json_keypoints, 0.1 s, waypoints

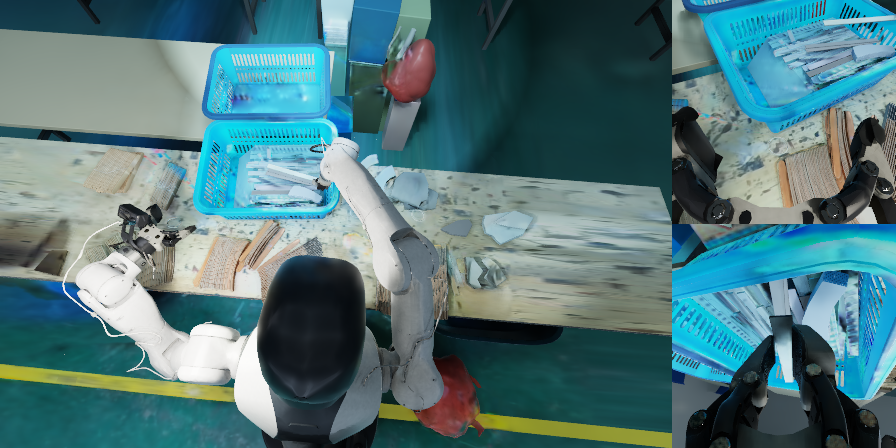R 558 40 211, 27 26 -93, -95 23 -21, 14. L 358 449 283, 89 -37 -27, -38 -93 4, 120. Camera 77 -45 1072, 35 2 -94, 8 -100 1
{"right": {"points": [526.0, 9.4, 322.4, 574.3, 36.5, 214.5, 541.5, 44.3, 207.4]}, "left": {"points": [251.5, 493.8, 315.3, 331.7, 384.3, 285.6, 384.5, 514.0, 280.4]}}

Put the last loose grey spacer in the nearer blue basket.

{"right": {"points": [541.6, 27.3, 306.4, 584.6, 53.3, 197.0, 565.8, 58.5, 192.6]}}
